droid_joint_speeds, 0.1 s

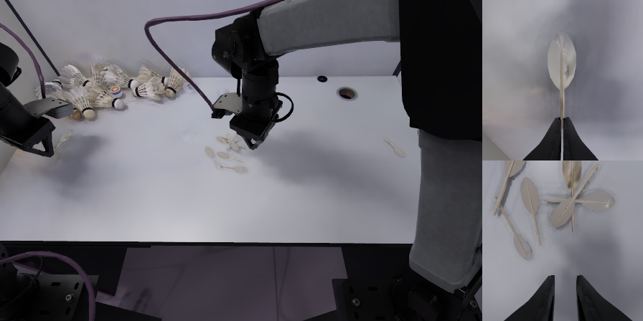R joints 38 118 87 -58 0 -23, 304 -71 56, 1 1 -100, 88 -48 0, 18. L joints 14 99 59 -50 0 37, 280 379 47, 0 -1 -100, -39 -92 0, 1. Camera -51 -51 495, 57 2 -82, 1 -100 -1

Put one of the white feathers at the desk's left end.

[0.17, 0.16, 0.24, -0.07, 0.00, 0.02, 0.80, 0.23, 0.17, 0.10, 0.03, 0.01, 0.37, 1.00]
